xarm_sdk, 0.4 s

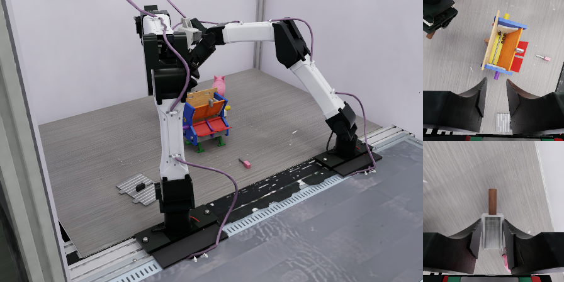R 526 -32 119, 45 49 -74, 88 -38 29, 36. L 328 79 231, 15 -70 -69, -98 -21 0, 35. Camera -726 720 745, 71 -50 -50, -58 -82 0
right.set_servo_cartesian([526.2, -32.0, 119.4, 158.8, -37.4, 80.0])
right.set_gripper_position(339)
left.set_servo_cartesian([327.6, 78.6, 231.1, -179.7, -46.0, -78.2])
left.set_gripper_position(330)

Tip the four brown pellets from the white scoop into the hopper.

right.set_servo_cartesian([465.3, 63.5, 61.1, 178.0, -44.7, 76.8])
right.set_gripper_position(0)
left.set_servo_cartesian([323.3, 70.5, 224.4, -181.4, -46.4, -79.7])
left.set_gripper_position(335)
